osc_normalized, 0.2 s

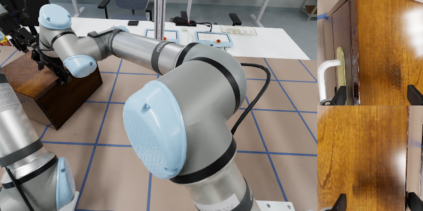R 499 419 205, 18 49 -85, -30 -80 -52, 88. L 652 562 200, -19 -50 -85, -30 -79 53, 88. Camera -33 -22 673, 65 1 -76, 4 -100 3

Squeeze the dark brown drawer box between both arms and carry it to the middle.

[0.000, 0.008, 0.002, 0.000, 0.000, 0.000, -1.00, -0.006, -0.029, 0.021, 0.000, 0.000, 0.000, -1.00]
